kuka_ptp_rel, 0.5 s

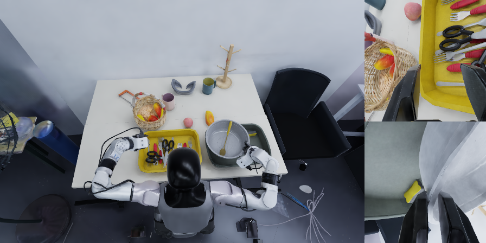R joints 12 -71 -43 -2 -27 -54 60, 241 -325 140, 59 8 -80, 56 67 48, 8. L joints -60 106 -59 -8 -45 -18 -42, 292 178 174, 48 -63 -61, -83 -9 -55, 39. Camera -191 19 1071, 55 -2 -83, -4 -100 0

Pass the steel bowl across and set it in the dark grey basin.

R: PTP_REL {A1 -4.69, A2 7.46, A3 4.67, A4 4.18, A5 -16.39, A6 -4.29, A7 -9.85}
R: GRIP(0.0)
L: PTP_REL {A1 6.25, A2 5.46, A3 -9.03, A4 -4.88, A5 -24.83, A6 6.41, A7 16.96}
L: GRIP(31.8)
